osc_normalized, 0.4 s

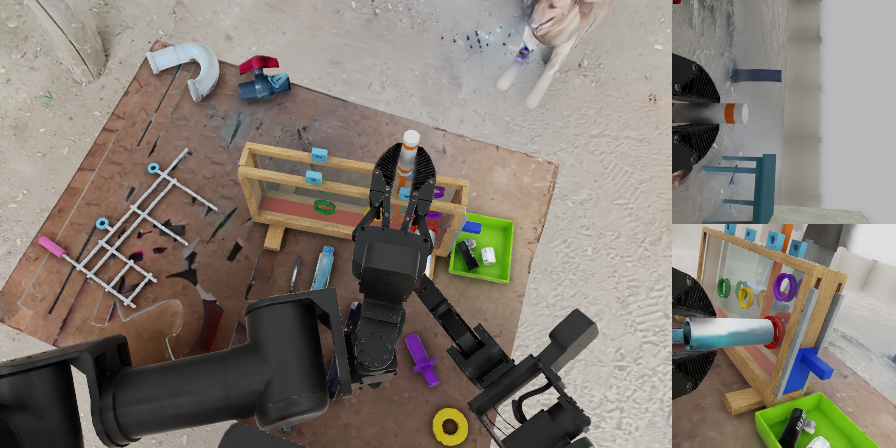R 410 -20 94, 59 73 -35, 5 -47 -88, 28. L 498 52 255, 98 18 0, 18 -98 1, 18. Camera 151 5 845, 37 15 -92, 37 -93 0

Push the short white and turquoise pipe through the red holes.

[0.046, 0.007, -0.002, 0.000, 0.000, 0.000, 1.00, 0.000, 0.001, 0.000, 0.003, -0.001, -0.002, 1.00]
